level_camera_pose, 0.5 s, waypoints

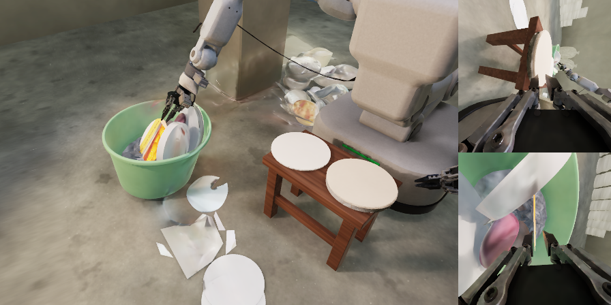R -260 715 1047, -57 77 -29, -69 -64 -35, 21. L 543 634 611, -86 42 29, -40 -91 13, 15. Camera 698, 0 65 76, 100 0 0
R435679512443577471431436465021 L636659403414542529460409513015

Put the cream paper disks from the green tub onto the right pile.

R462658544483593467415469457022 L636659403414542529460409513016
